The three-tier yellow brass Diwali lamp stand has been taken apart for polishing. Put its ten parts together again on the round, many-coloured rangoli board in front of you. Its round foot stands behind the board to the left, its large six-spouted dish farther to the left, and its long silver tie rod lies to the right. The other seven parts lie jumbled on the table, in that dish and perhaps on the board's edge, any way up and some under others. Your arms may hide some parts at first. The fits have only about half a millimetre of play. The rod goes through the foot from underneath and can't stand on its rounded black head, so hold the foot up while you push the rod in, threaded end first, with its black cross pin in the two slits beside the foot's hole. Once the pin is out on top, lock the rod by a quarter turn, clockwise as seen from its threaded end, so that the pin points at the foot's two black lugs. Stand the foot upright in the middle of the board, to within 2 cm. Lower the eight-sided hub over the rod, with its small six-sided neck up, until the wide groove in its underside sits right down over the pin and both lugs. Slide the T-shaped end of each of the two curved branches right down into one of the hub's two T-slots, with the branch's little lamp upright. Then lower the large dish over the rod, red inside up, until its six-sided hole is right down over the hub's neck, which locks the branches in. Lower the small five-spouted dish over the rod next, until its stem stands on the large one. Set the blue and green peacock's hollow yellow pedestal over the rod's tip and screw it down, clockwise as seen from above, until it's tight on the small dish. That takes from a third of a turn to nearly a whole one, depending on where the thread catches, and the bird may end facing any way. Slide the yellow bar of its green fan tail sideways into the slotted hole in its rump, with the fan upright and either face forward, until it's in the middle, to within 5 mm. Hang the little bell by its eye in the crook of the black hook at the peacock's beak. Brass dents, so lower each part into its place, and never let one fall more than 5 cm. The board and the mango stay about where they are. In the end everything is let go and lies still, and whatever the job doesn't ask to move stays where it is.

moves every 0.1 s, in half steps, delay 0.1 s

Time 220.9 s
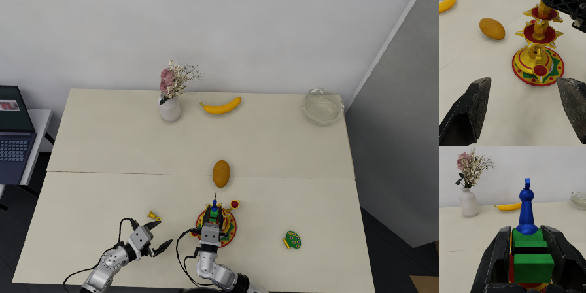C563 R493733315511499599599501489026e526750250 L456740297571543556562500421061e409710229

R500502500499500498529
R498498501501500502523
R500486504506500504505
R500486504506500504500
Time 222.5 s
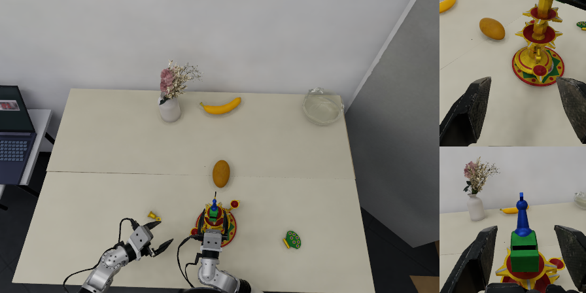C563 R493729311508496600599507493053e525751248 L456740297571543556562500421061e409710229

R503474518503492514500 L503488507505494496500
R505474517503492512500 L504476516508488493500
R505474517504492511500 L507456528514480486500
R505476517504492511500 L507446534519476482500
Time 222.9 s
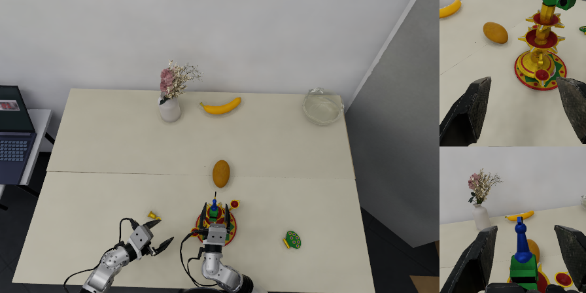C563 R494724315505494600599514496053e526750250 L457738298569539560565501424061e409711229

R505476517505492513500 L509436539522472479500
R506476519505492513500 L508432542523470476500
R510476520504492511500 L510432541520468475500
R513478521504492511500 L507436540520468475500
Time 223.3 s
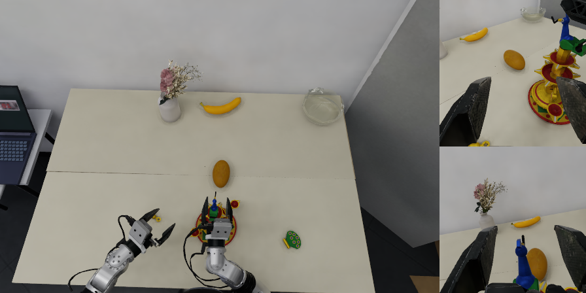C563 R496719318501490599598521501053e526749252 L458726306561522576577503437061e410713231

R518480519504492509500 L507438540520468475500
R520480518506492510500 L505442539520468475500
R524482518507492508500 L507444538518470476500
R528480517510492509500 L507446538517470478500
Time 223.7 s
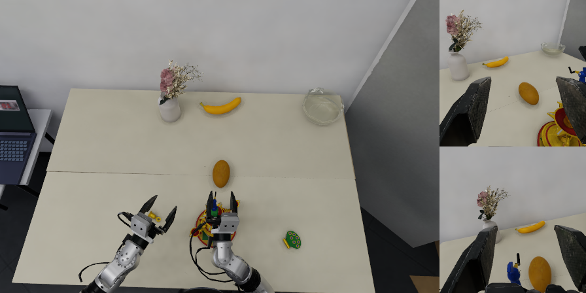C563 R499715321498486599596526506053e529748253 L459714313547501588588498453061e411718237

R530486516507492506500 L513444533516470476500
R531490513507492506500 L517448528515468477500
R533494513506492504500 L532446515514472475500
R534494510508492503500 L541444505513474473500
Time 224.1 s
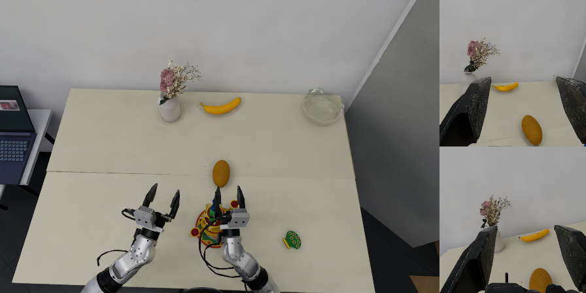C563 R504712324494481598595529511053e533747253 L462702319529484594594486469061e416724248

R524496507503494503500 L530466501509482484500
R522498506503496503500 L535466495507484484495
R526498505503494501500 L541458490507482480495
R526500505 L548454485509488479500
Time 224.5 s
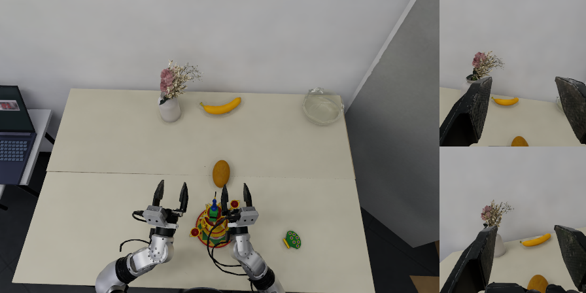C563 R509711325491477597594529515053e537747252 L468694320514476596594474480059e425727260

R527498502502494499500 L549474478504486488500
R528496500504492499500 L558488473501482491500
R532498498504492499500 L563488469502484495500
R538496493502488495500 L552518469498486505500
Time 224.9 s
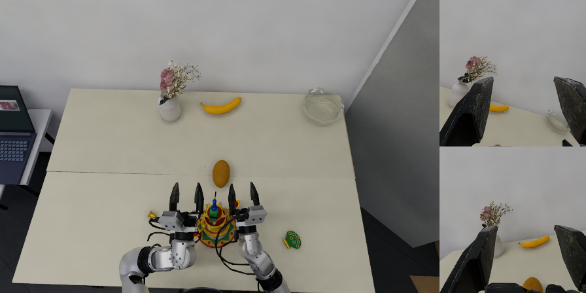C563 R514711325488476596594527519053e542747250 L479688315504473596592464486057e439727270

R546498486503486490500 L543544468493490516500e559536498
R553496481502484488500 L544556463491496521500e573564478
R548498475501480487500 L532562468492498523500
R547500471500478483500 L515562477496498523500
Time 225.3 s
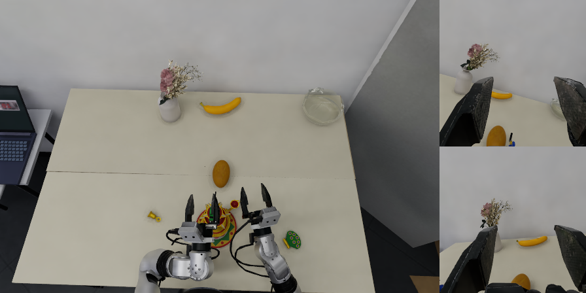C563 R522712323478476595594520527053e550745244 L487698310501481598595469493057e450734270

R545502467497478482500 L514568481496504523500
R530498477498484490500 L517544483498508516500e506540465
R520502475497484493500 L519542482497508514500e510542460
R514510471494482490500 L517552483496506517500
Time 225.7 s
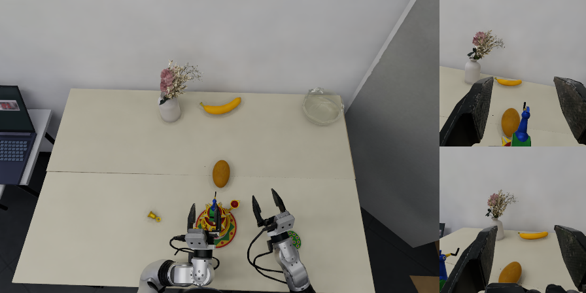C563 R528713318465480591592512538053e558740237 L488710308503487599598480494057e450742264

R518520465490480485500 L517566483495506521500
R512508476494486490500 L519542484497508514500
R506510472494484490500 L519544484496508512500e499524464
R503518464491480488500 L519556484493510514500e498528456
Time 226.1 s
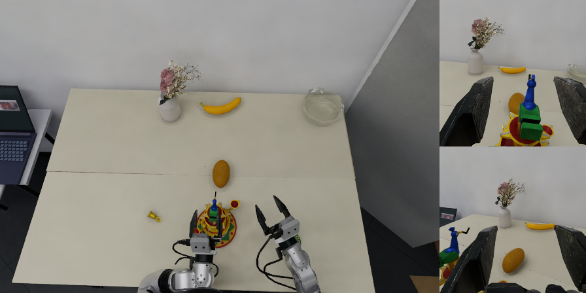C563 R529716313454487588588507547053e562737232 L489720307506492600599490493057e448747257

R502524461488480485500 L519564484494508517500
R499522455487476484500 L522550485498508516500
R496524452487474484500 L520540486498508512500
R500518461489478487500 L516528487497508508500
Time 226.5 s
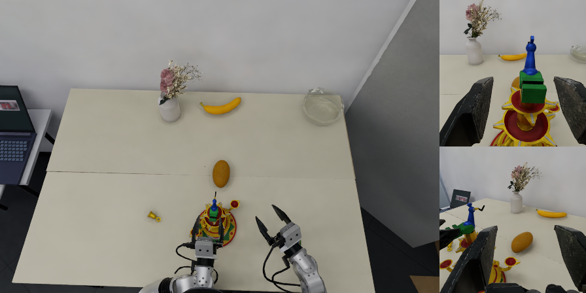C563 R529721306442499581581503558053e565733226 L490732305508499600600500492057e447750251

R500512468492482490500 L515512490499506503500
R502512471492484490500 L513500490e508506488
R505514474492486490500 L512496491e508508488
R505512481493490492500 L510492492
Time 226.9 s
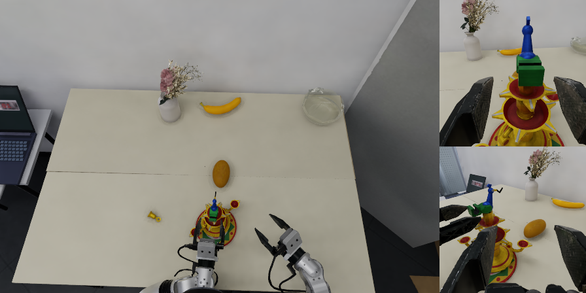C563 R527725300432507573573501568053e567730223 L491735304509501600600502491057e446751249

R507510486495494493500 L509490494504504499500
R507508486495494493500 L510490494504506499500
R507508486494494491500 L510492494
R508508488494494491500 L507494495
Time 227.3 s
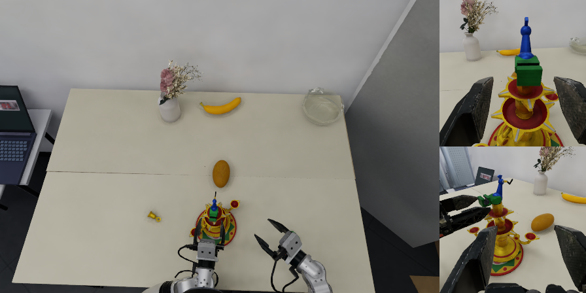C563 R527727297428512568569501573053e567728221 L491735304510500599599502490057e446751248

R508508488495496493500 L504496499
R510504494
R510502498
R509498501
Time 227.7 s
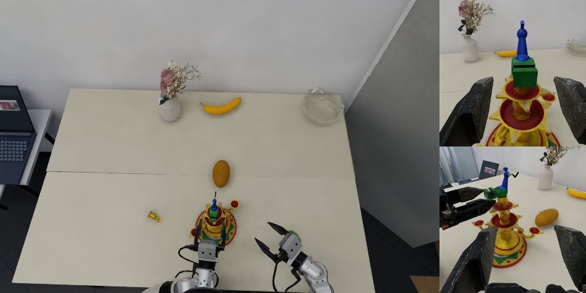C563 R527728295426515565566501575053e568727220 L492734304512500599599502488057e447751249

R509500501
R509498501
R509498501
R507498502
